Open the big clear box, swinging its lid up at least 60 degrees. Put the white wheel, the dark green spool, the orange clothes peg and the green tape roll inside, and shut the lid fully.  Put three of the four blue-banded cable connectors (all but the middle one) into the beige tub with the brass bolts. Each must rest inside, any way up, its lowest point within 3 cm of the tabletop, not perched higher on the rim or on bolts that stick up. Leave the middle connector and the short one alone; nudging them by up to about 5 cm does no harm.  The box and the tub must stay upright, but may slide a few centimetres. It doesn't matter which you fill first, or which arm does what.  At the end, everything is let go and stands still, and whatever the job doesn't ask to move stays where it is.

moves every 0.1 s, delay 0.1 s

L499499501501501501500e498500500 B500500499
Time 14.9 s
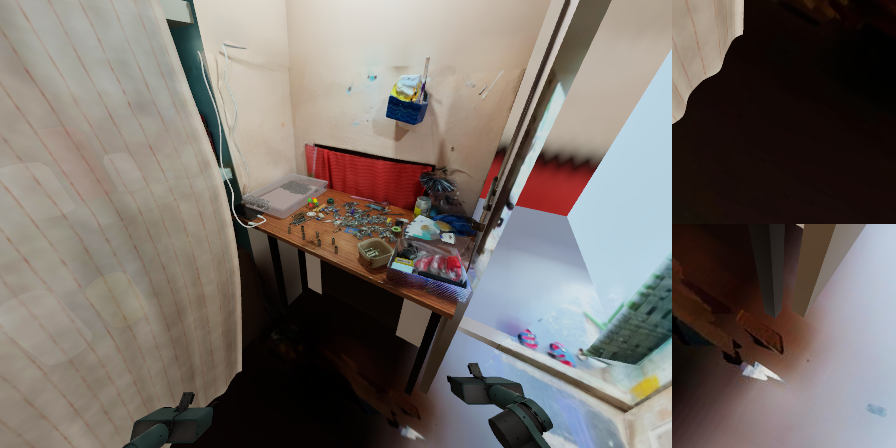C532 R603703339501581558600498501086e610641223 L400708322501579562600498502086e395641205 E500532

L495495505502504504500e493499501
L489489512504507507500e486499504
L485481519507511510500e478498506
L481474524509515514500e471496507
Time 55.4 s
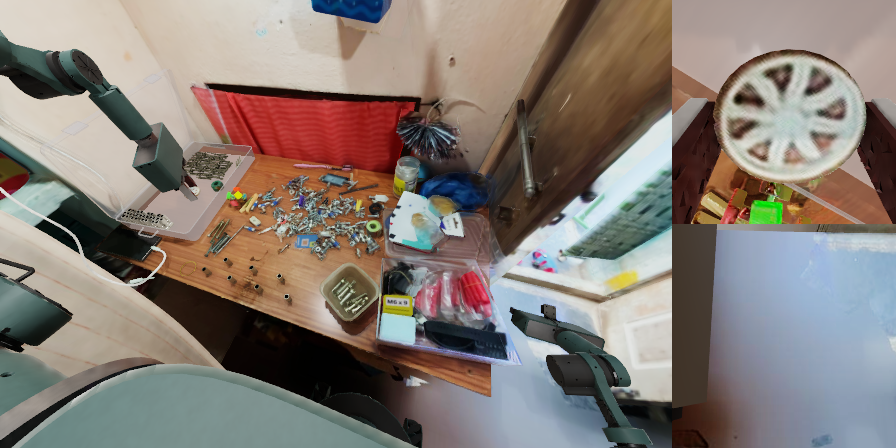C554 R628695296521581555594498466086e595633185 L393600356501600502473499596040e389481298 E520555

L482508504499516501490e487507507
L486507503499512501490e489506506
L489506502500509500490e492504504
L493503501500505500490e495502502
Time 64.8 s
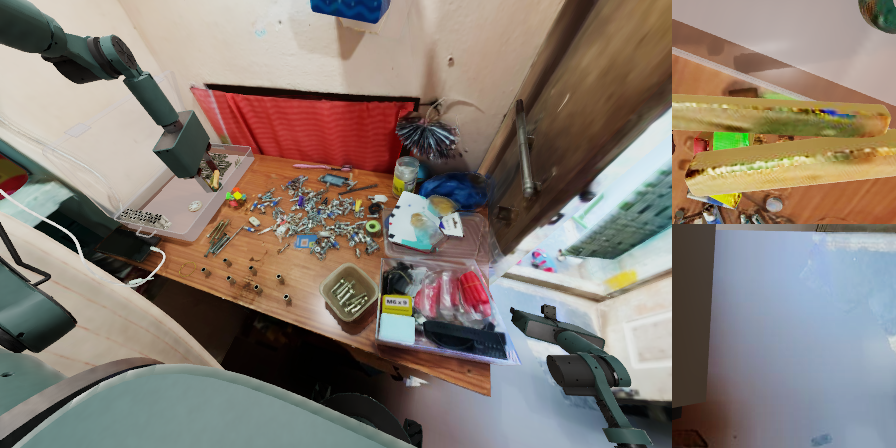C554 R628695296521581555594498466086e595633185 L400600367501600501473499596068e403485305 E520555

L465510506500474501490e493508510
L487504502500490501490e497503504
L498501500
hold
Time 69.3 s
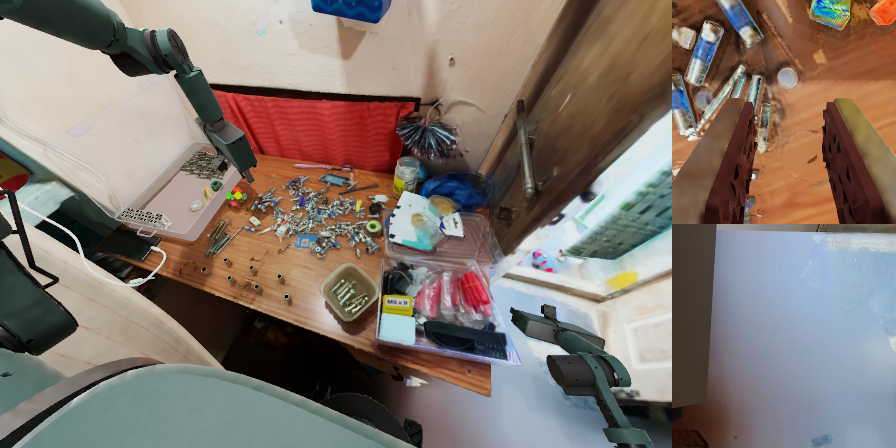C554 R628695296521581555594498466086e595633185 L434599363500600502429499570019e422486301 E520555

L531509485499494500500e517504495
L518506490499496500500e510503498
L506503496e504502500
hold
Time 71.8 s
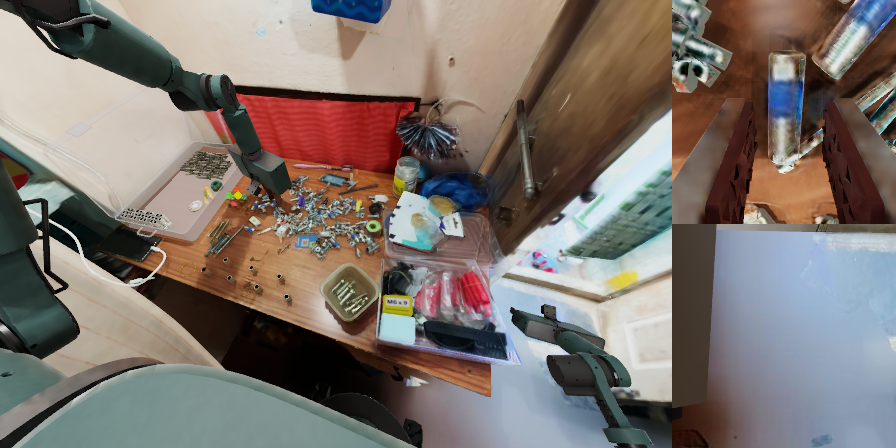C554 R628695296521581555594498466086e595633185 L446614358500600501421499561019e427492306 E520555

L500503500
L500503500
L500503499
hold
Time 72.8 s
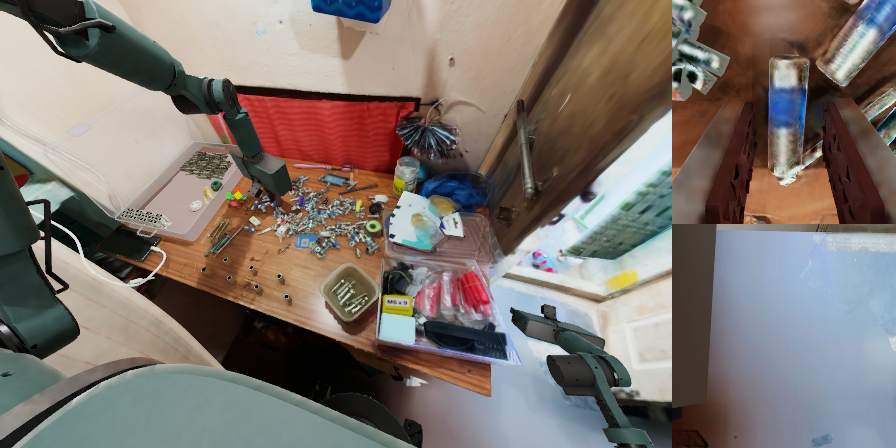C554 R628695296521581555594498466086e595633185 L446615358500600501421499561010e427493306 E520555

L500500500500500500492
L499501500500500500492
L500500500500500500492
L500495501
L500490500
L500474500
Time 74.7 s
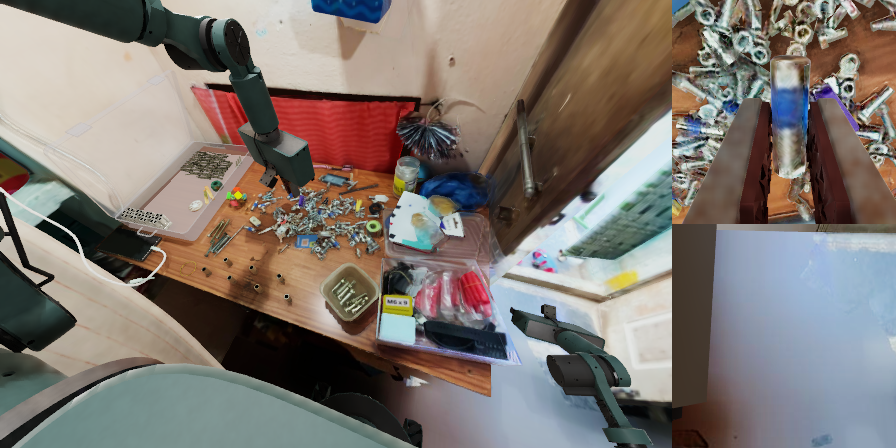C554 R628695296521581555594498466086e595633185 L472594337503600504425500566009e433482285 E520555

L557502432500508499492e517498470
L548507426500508500492e517499469
L537510425499508501492e515500471
L525512429498506502492e513501475
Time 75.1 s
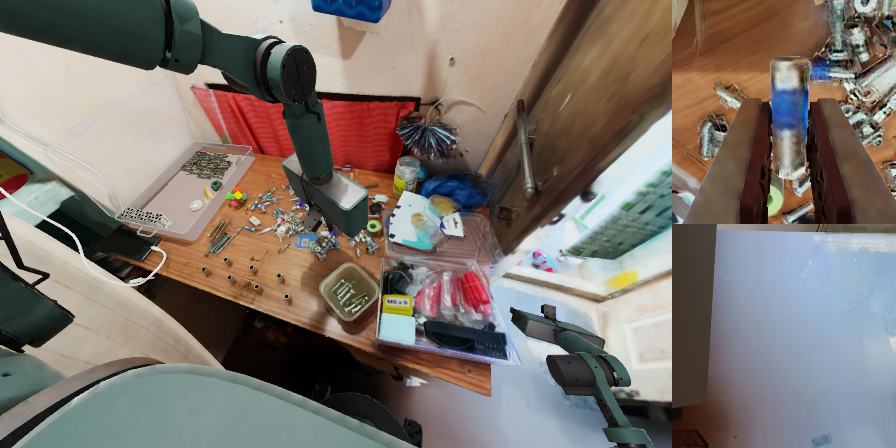C554 R628695296521581555594498466086e595633185 L493596306504600502433501574009e439481273 E520555

L515513438498505503492e511502479
L507511453499504503492e508502484
L503507473500503502492e504501490
L501503490e502500496
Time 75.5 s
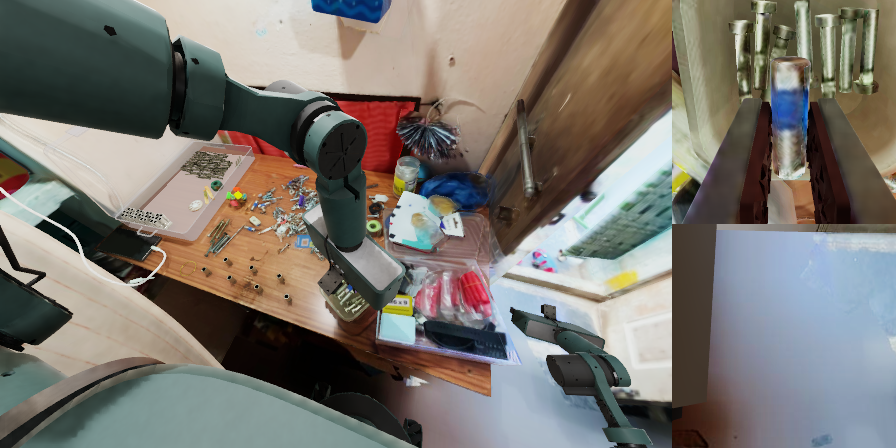C554 R628695296521581555594498466086e595633185 L497600286500600500437500578009e443481266 E520555

L500501498
hold
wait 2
L500506500
L500512500
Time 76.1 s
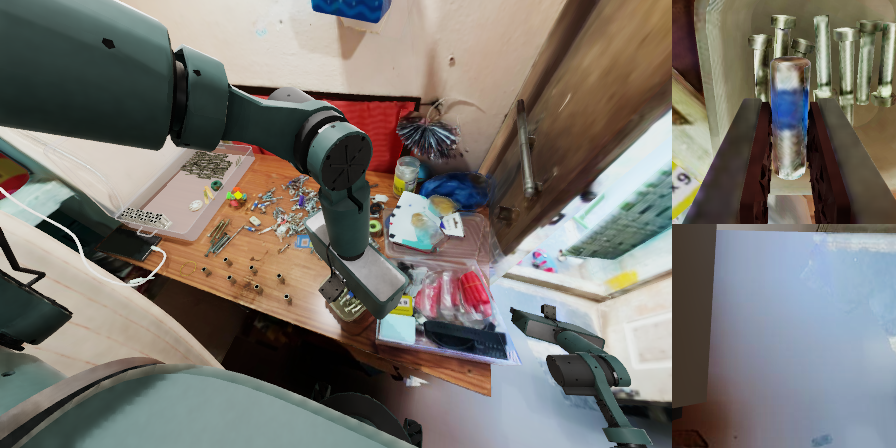C554 R628695296521581555594498466086e595633185 L497601286500600501437500578009e444482266 E520555

L499514500
L499514500
L499512500
L499509500
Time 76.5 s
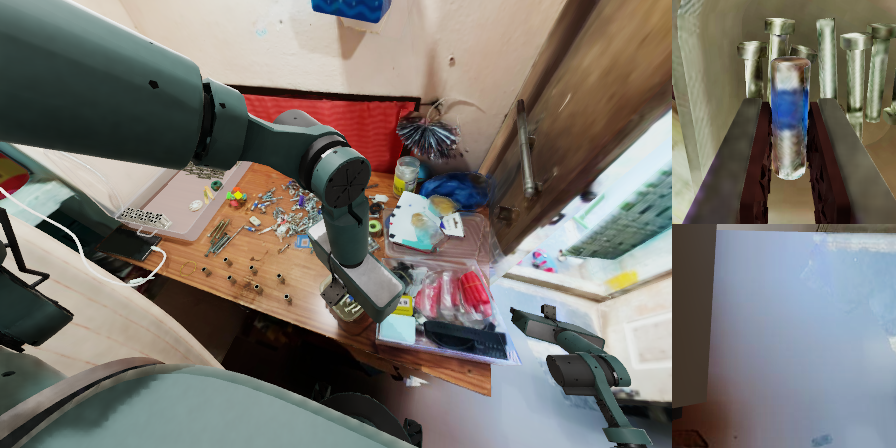C554 R628695296521581555594498466086e595633185 L497606286500600501438499578009e446483267 E520555

L500507500
L500504499500500500514
L500501500500500500508
L500500500
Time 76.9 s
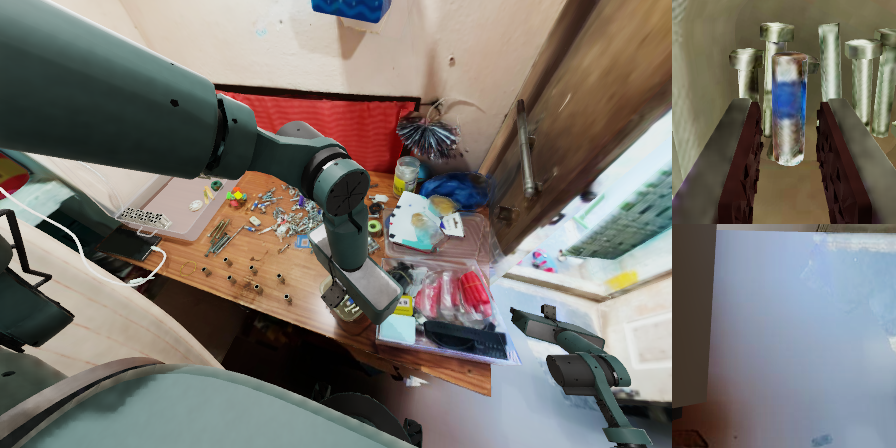C554 R628695296521581555594498466086e595633185 L497608286500600501438499578020e447484268 E520555

hold
hold
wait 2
L500496500
L500491500
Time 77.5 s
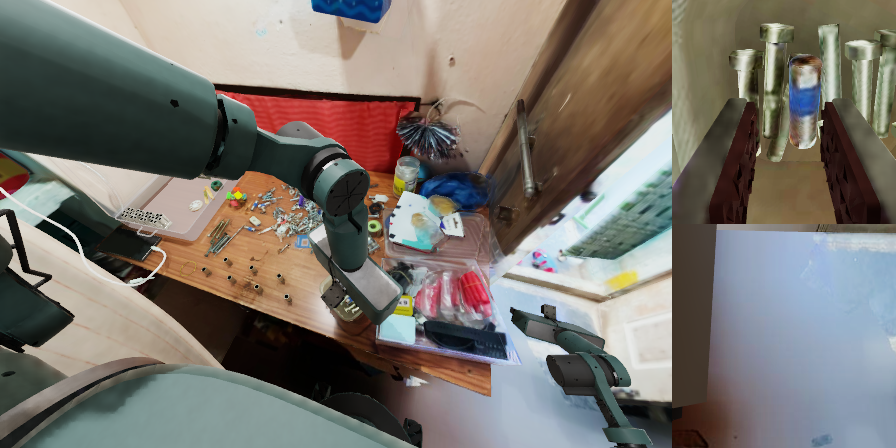C554 R628695296521581555594498466086e595633185 L496608286500600501437499578018e446484267 E520555

L500485500
L500481500
L491476509500500499529
L483473518500500499529
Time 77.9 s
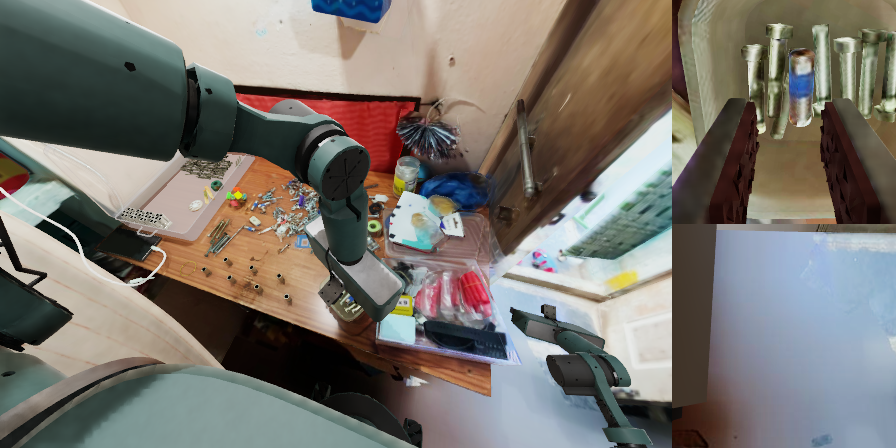C554 R628695296521581555594498466086e595633185 L495600287501600501438500578031e443481266 E520555

L489483512500499500515
L498495503
hold
hold
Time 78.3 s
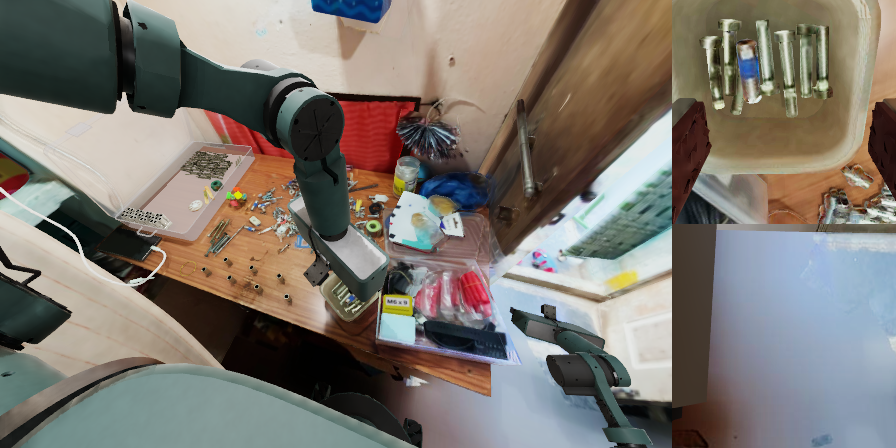C554 R628695296521581555594498466086e595633185 L492596290500600501437499578047e438479267 E520555

hold
L499500502500501500500e499500503
L499497509500503499500e496499506
L498493518501505498500e493498509
L495491527502507497500e489497512
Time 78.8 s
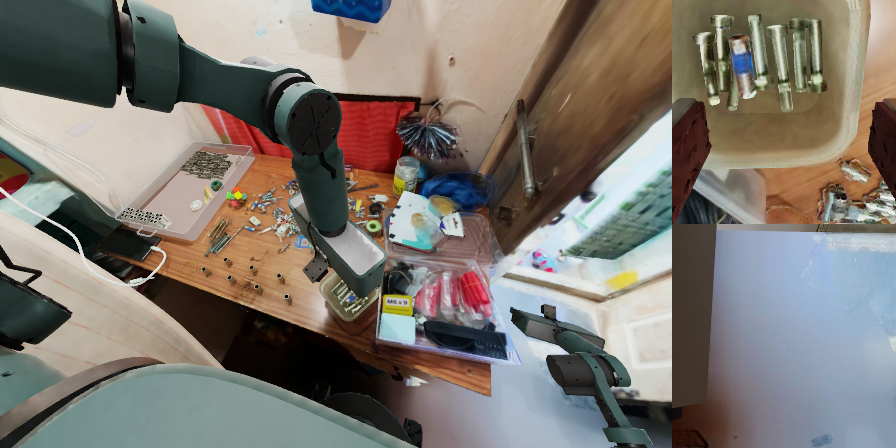C554 R628695296521581555594498466086e595633185 L492595292501600501440500580047e437478268 E520555

L492489535502509497500e486497516
L488489542502510498500e484498519
L483489546503511498500e481498521
L477491549503512498500e478499523
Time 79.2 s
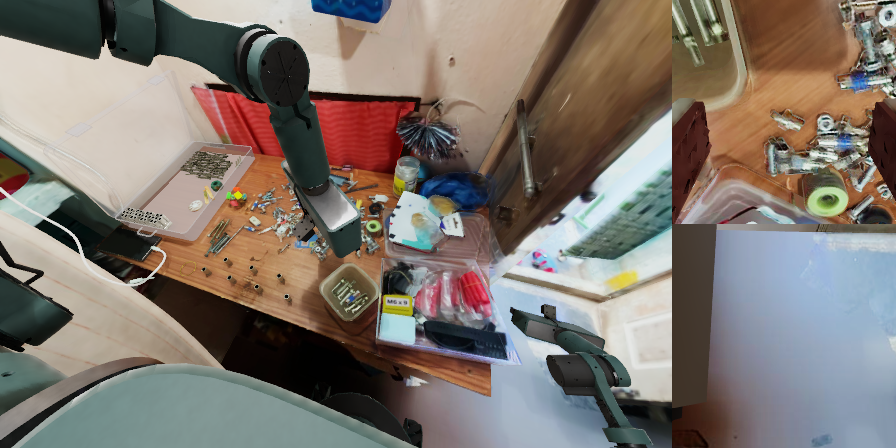C554 R628695296521581555594498466086e595633185 L488590308505600504452499588047e431477275 E520555

L471493551503512499500e476500525
L464497551502512500500e474502526
L459502549501513500500e473504527
L454506546501512501500e472505526
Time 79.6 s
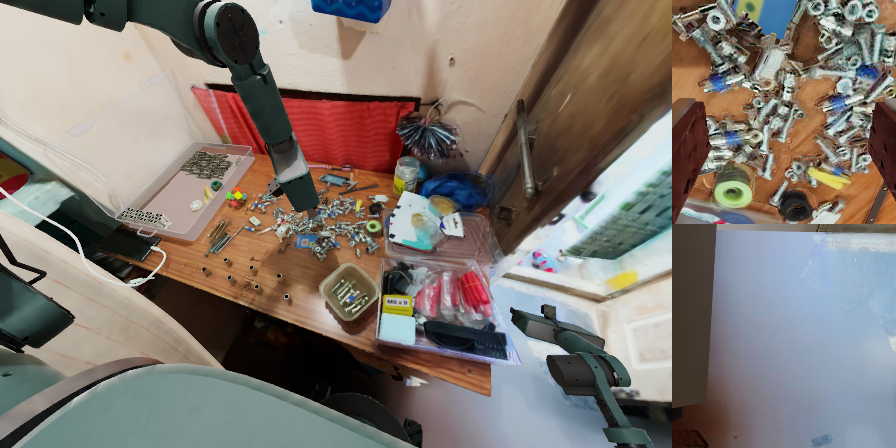C554 R628695296521581555594498466086e595633185 L472588333507599507473495596047e419478286 E520555

L450510541500512502500e473507525
L449513535499512503500e473508524
L449516529499511503500e474509522
L450518523498510503500e476510520
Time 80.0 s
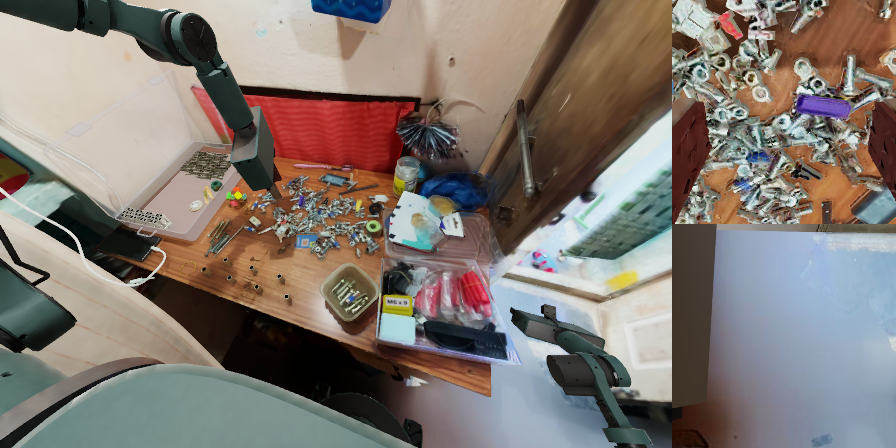C554 R628695296521581555594498466086e595633185 L451593349505600506492494600047e408481296 E520555

L453518517497509503500e478510518
L459518512497508502500e481509515
L467516508497507502500e485508512
L476512504498505501500e489506509
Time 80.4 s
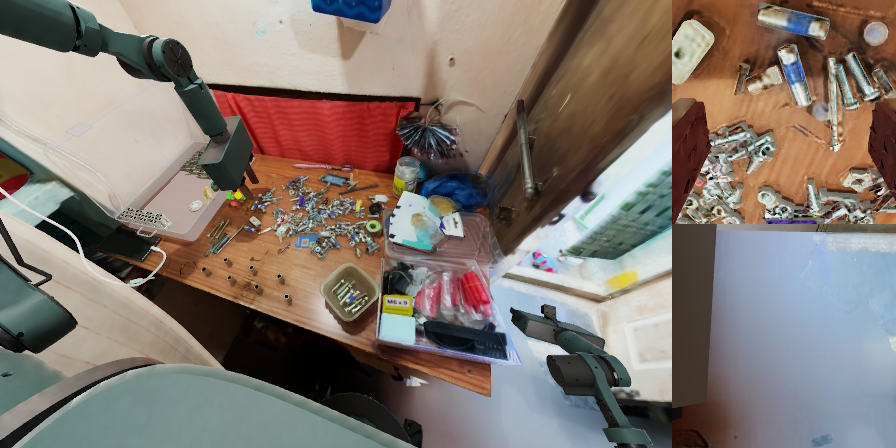C554 R628695296521581555594498466086e595633185 L433600355501600502505498600047e401484302 E520555

L486507502499503501500e493503504
L494502501e498502502
hold
hold
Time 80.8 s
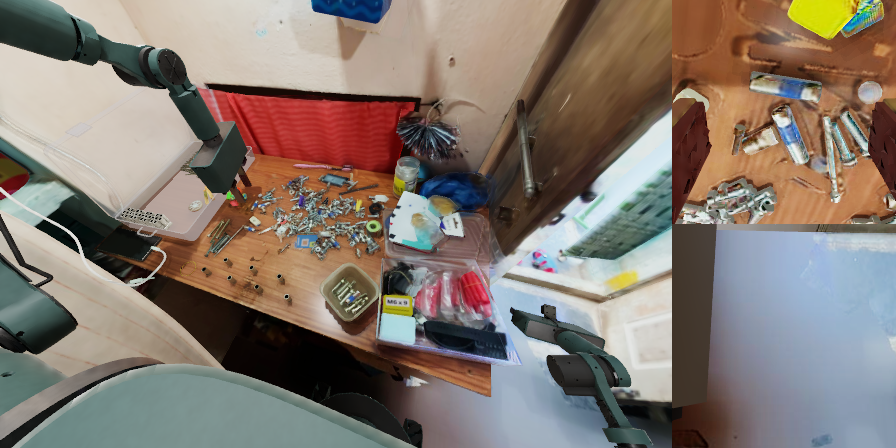C554 R628695296521581555594498466086e595633185 L429602355500600501507499600047e400486305 E520555

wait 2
L502511499499499499500e508503504
L504531498499498499500e525507510
L502535499500497501500e530509511
L499518500e516505505
L500504500
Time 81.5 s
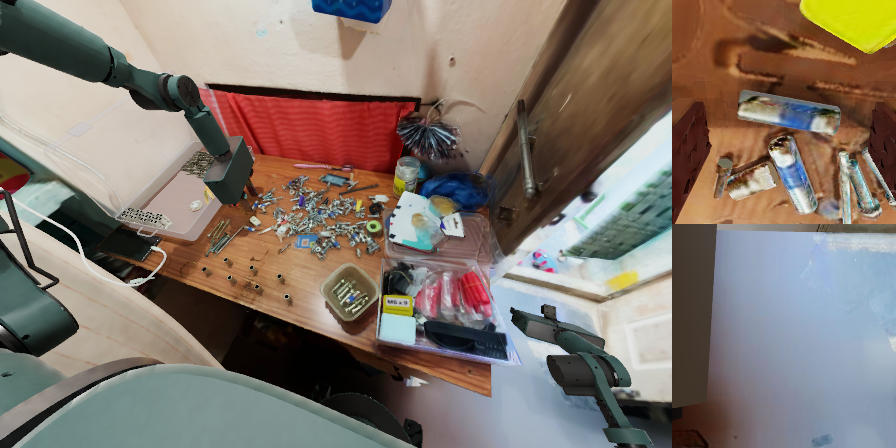C554 R628695296521581555594498466086e595633185 L430612355500600500505500600047e406488307 E520555

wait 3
L500501500
L500502500
L500503500
L500503500
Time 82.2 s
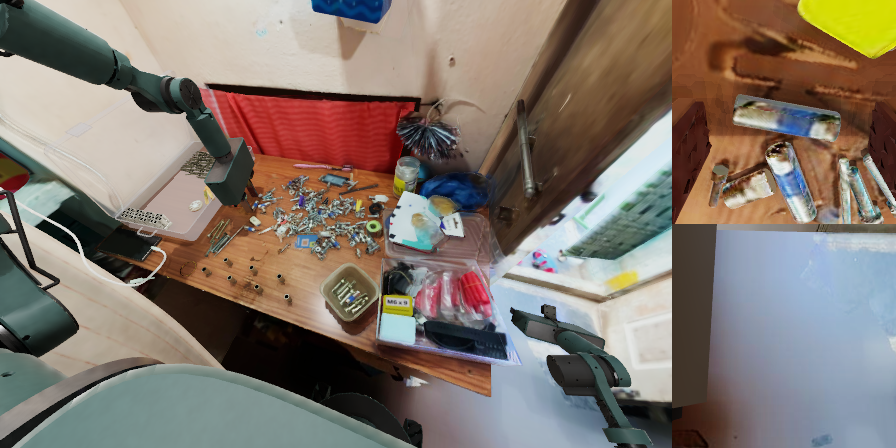C554 R628695296521581555594498466086e595633185 L430613355500600501505499600047e407488308 E520555

L500503500
L500503500
L500503500
L500503500
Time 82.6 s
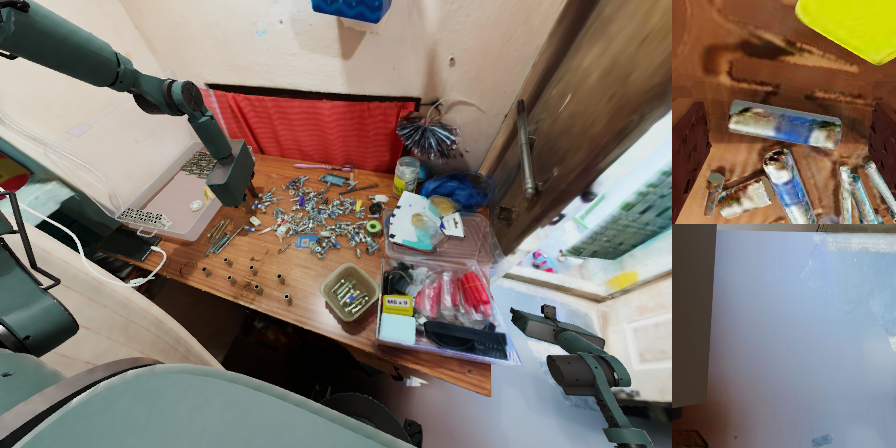C554 R628695296521581555594498466086e595633185 L430614355500600501505499600047e407489308 E520555

L500503500
L500503500
L500503500
L500503500
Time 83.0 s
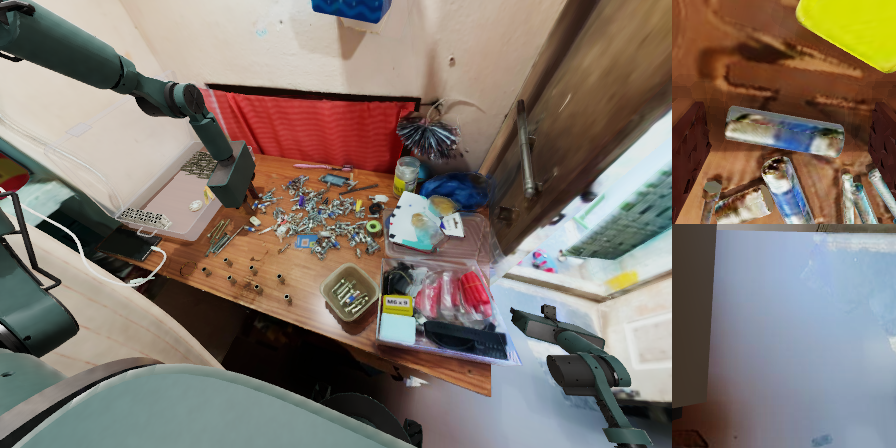C554 R628695296521581555594498466086e595633185 L430615355500600501505499600047e407490309 E520555

L500503500
hold
hold
hold
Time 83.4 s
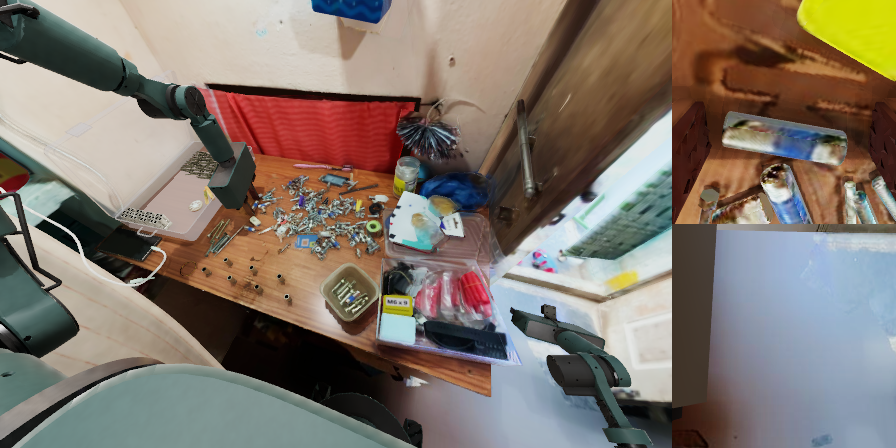C554 R628695296521581555594498466086e595633185 L430616355500600501505499600047e407490309 E520555

hold
L500500500500500499460
L500500500500500499460
L500495500500500500467
L500490500500500500467
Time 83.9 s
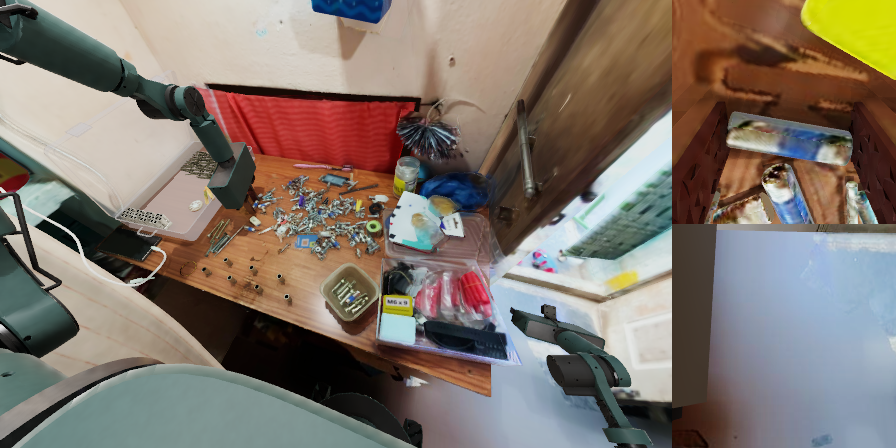C554 R628695296521581555594498466086e595633185 L430615355501600501505499600034e407489308 E520555

L500473500500500500467
L500459500
L510458491
L520463481
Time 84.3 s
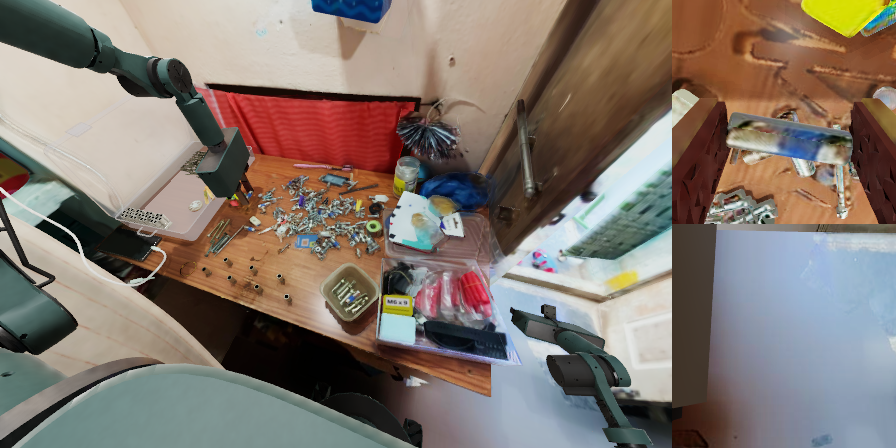C554 R628695296521581555594498466086e595633185 L432601353500600501504499600034e407484302 E520555

L513479487
L503494497
hold
hold
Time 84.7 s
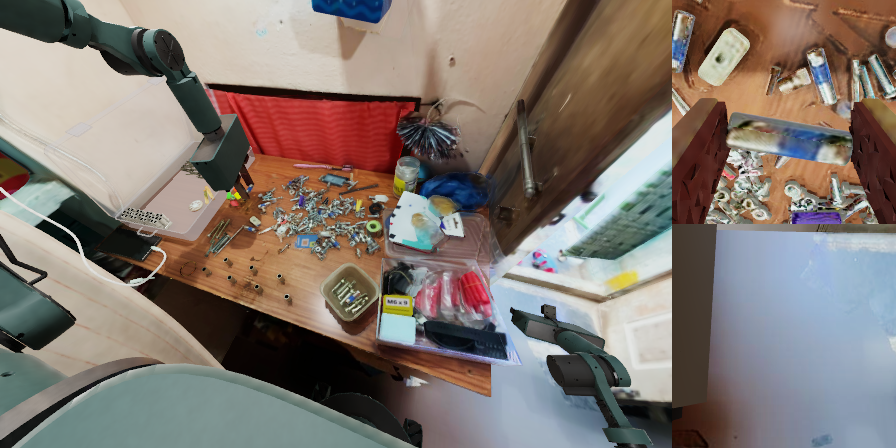C554 R628695296521581555594498466086e595633185 L435596350501600501505499600034e408480296 E520555

hold
L505499499500502500490e501500499
L520497495502506499490e507499496
L540494488503512499490e515497491
L556493478503517500490e523497487
L565495467503521500490e528497484
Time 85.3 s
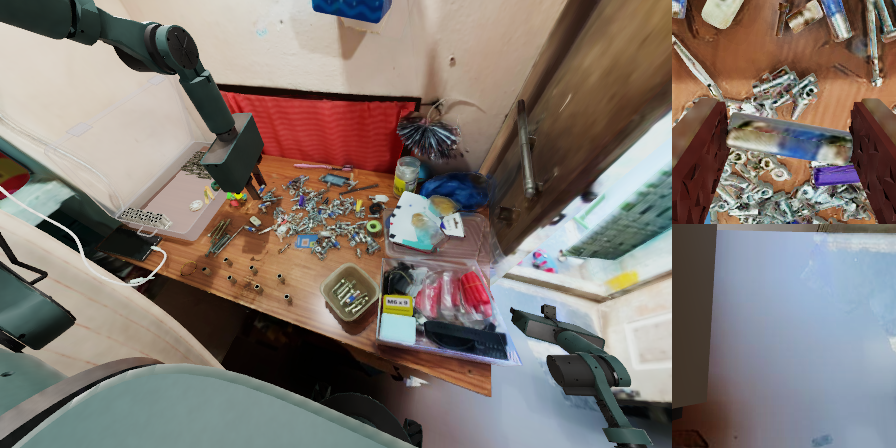C554 R628695296521581555594498466086e595633185 L447594346502600504518496598034e413479293 E520555

L569498454503523500490e530498481
L567502442501525500490e531500479
L560508433500525501490e531502479
L550512428499524502490e529503480
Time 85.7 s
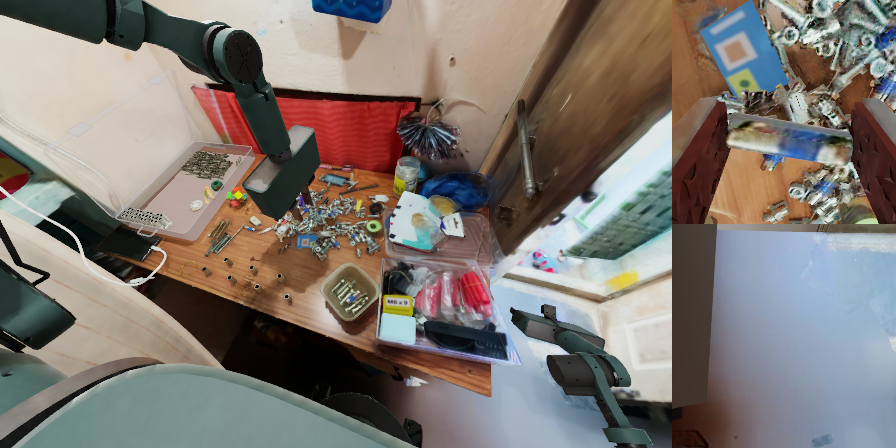C554 R628695296521581555594498466086e595633185 L479594321504600506554493584034e426479284 E520555

L537514429497522502490e525504483
L525514436497518502490e521504486
L515512450498514502490e516504489
L507507470498508502490e510503494
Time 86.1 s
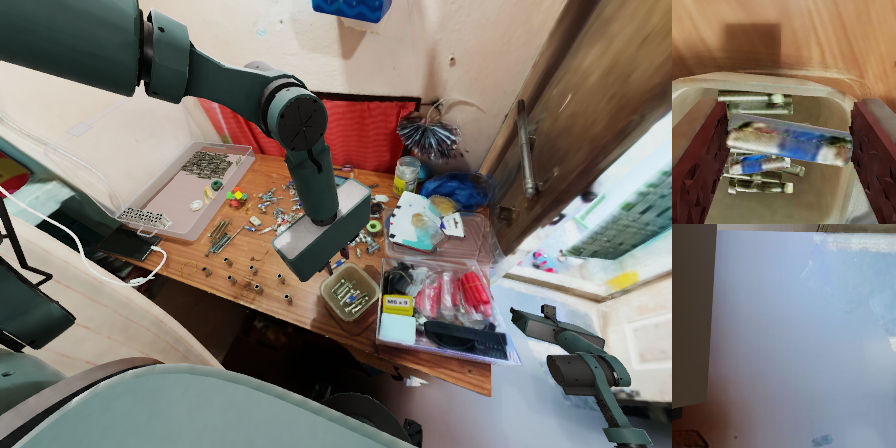C554 R628695296521581555594498466086e595633185 L491599293502600501575498566034e434480278 E520555

L502503489499503501490e504501498
L500501498
hold
hold
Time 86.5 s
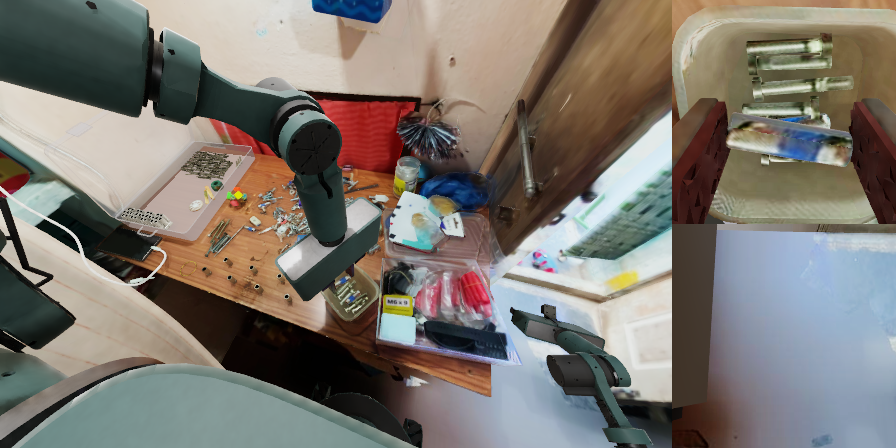C554 R628695296521581555594498466086e595633185 L491600291501600500577499564034e436481277 E520555

hold
L501506501
L501512501
L501515500
L500515500
L500513501
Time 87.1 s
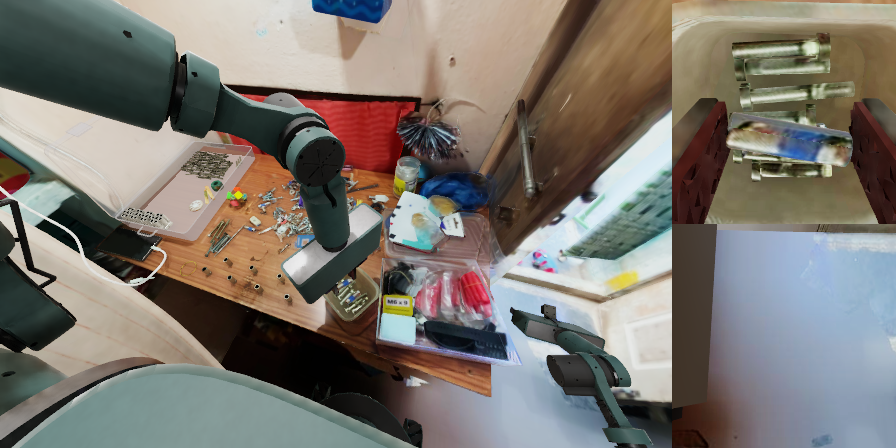C554 R628695296521581555594498466086e595633185 L492605291501600500577499564034e439483278 E520555

L500509500
L500507500
L500504500500500500514
L500501500500500500507
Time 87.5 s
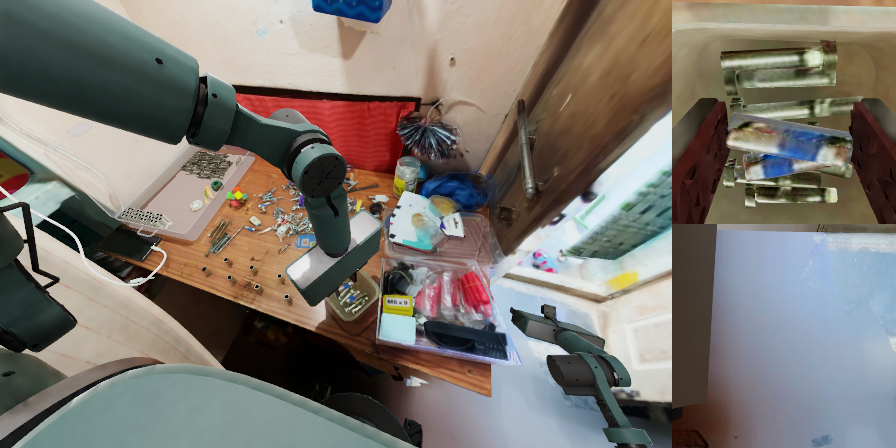C554 R628695296521581555594498466086e595633185 L492608291501600500577499564037e440484279 E520555

hold
hold
hold
hold
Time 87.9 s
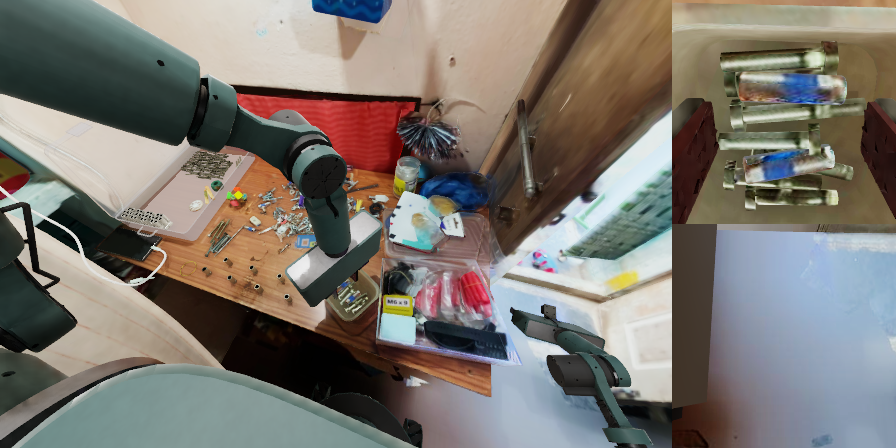C554 R628695296521581555594498466086e595633185 L492608291501600500577499564042e440484279 E520555

hold
L500496500
L500490500
L500485500
L500481500
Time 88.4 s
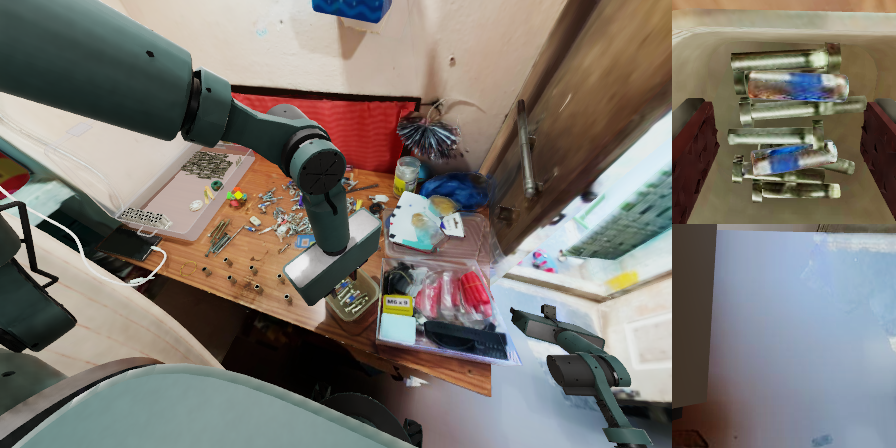C554 R628695296521581555594498466086e595633185 L492605291501600500577500564042e438482279 E520555

L490476507
L481473514
L487484510
L497495503
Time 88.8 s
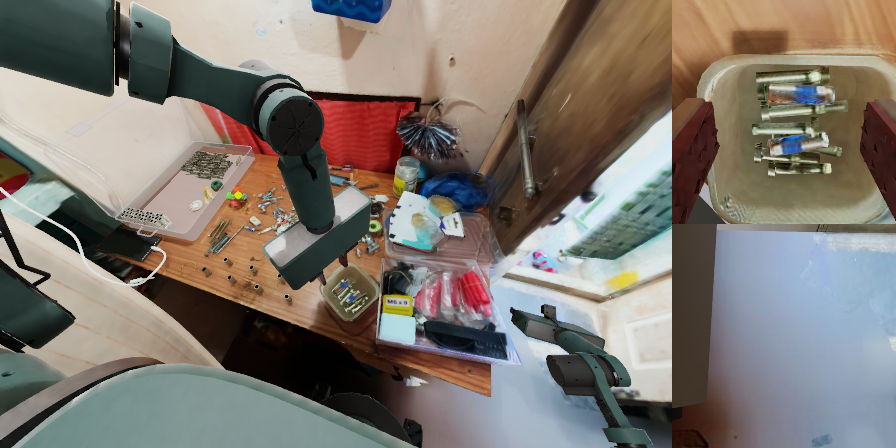C554 R628695296521581555594498466086e595633185 L487596295501600500577499564042e432479278 E520555

hold
hold
L498501503500497500500e500500500
L493502511500490500500e499500501
L486503522500481501500e498500502
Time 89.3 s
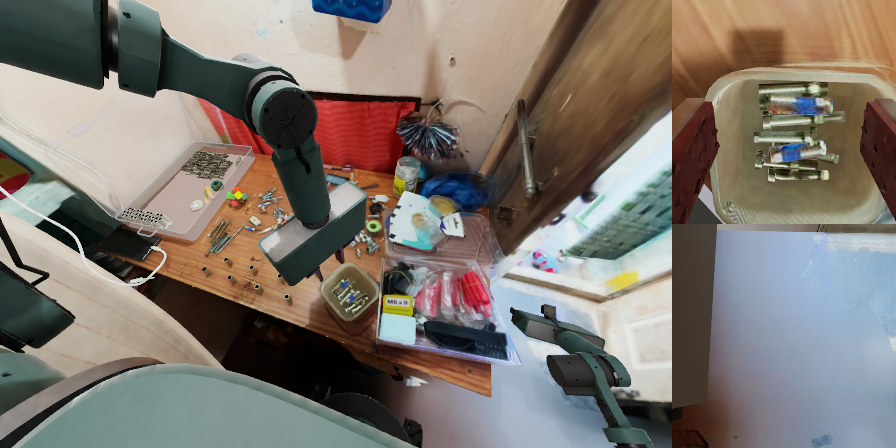C554 R628695296521581555594498466086e595633185 L485596297501600500572499569042e430478278 E520555

L479504532501473501500e498499503
L471505538501465501500e496499504
L464505542501459500500e495498505
L458505542501455500500e494498506
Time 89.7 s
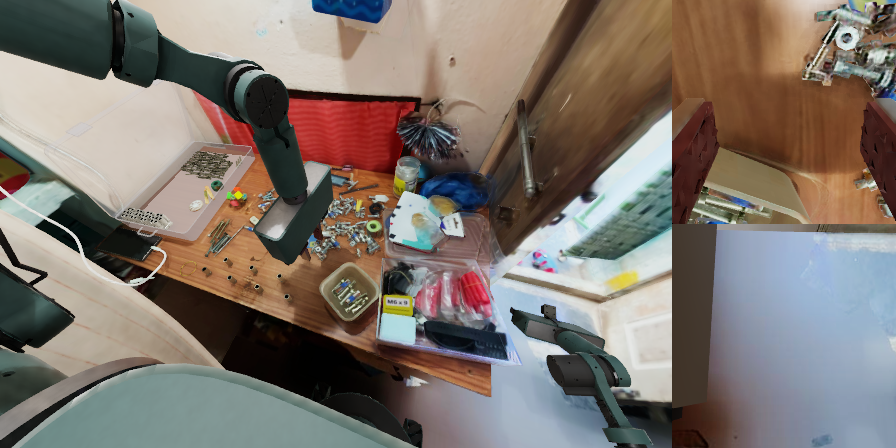C554 R628695296521581555594498466086e595633185 L473598313499600502529499596042e429478280 E520555

L453505540501453500500e493498507
L450505536501452499500e492498507
L449505531500452499500e492498507
L450504525500453499500e492499508
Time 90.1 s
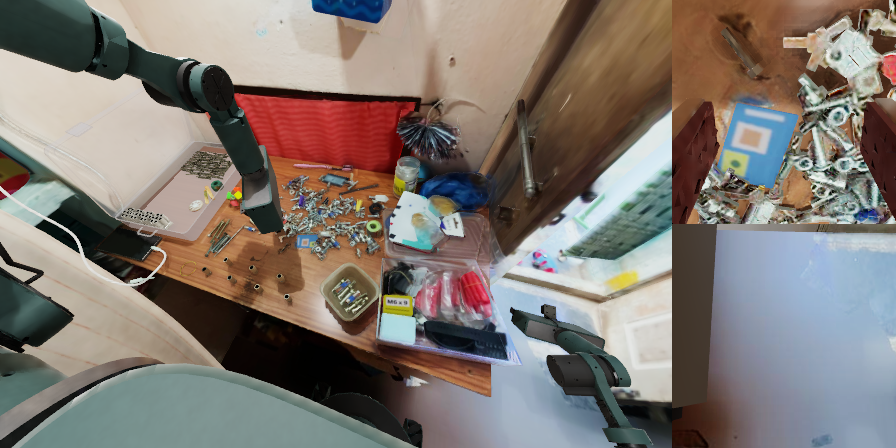C554 R628695296521581555594498466086e595633185 L452601329498600501458498591042e426477282 E520555

L453504518500457499500e491498507
L458504513500462499500e491498506
L465503509500469499500e493499505
L475502505500477499500e494499503
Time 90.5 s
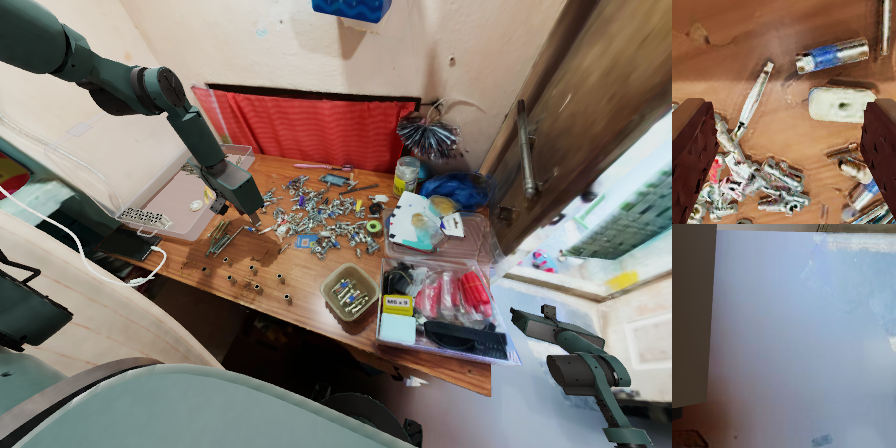C554 R628695296521581555594498466086e595633185 L434602335499600500416499554042e423477285 E520555

L486501503500486499500e496499502
L495501501500495500500e499500501
hold
hold
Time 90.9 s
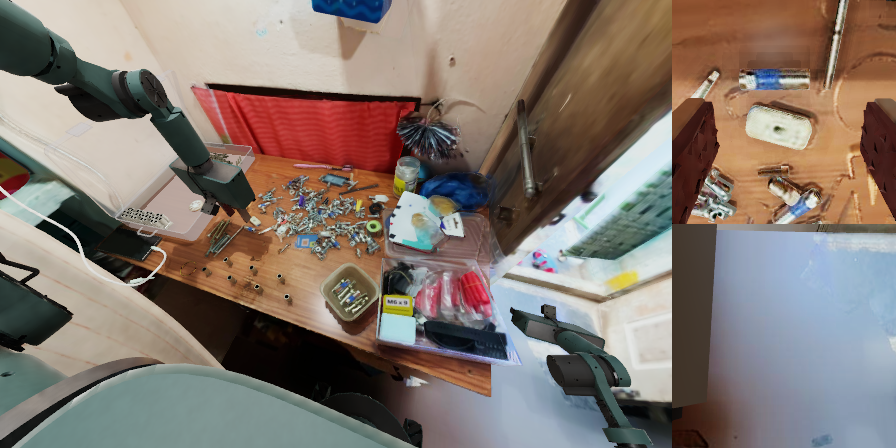C554 R628695296521581555594498466086e595633185 L430602335500600500409500542042e421477287 E520555

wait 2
L501511500e497503509
L504530498e492510524
L505534496e492513527
L503518497e496507514
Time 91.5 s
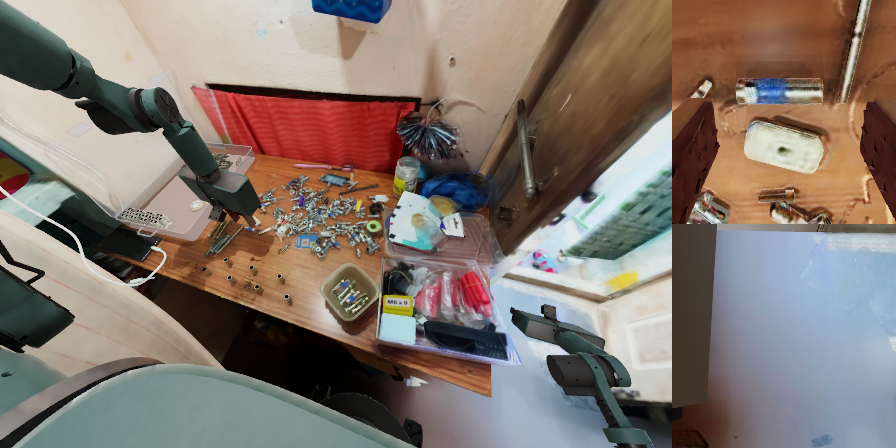C554 R628695296521581555594498466086e595633185 L432612335500600501409500542042e420479291 E520555

L501504499
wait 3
L500501500
L500502501
L501503501
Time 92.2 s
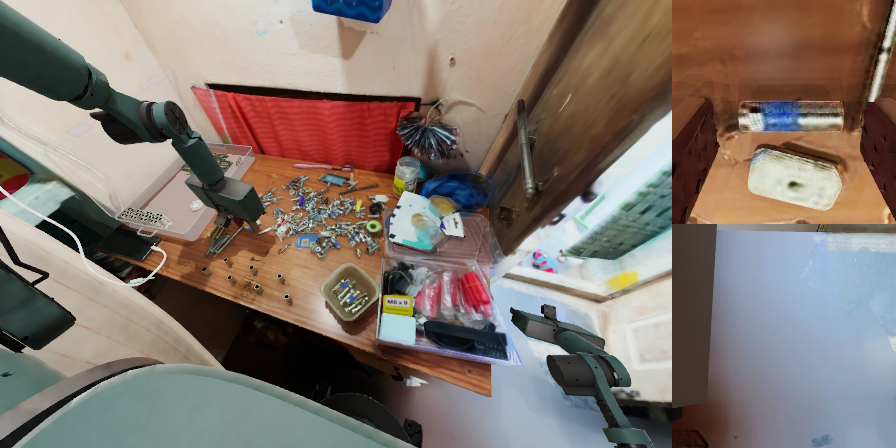C554 R628695296521581555594498466086e595633185 L432613335500600501409500542042e419480294 E520555

L500503500
L500503500
L500503500
L500503500
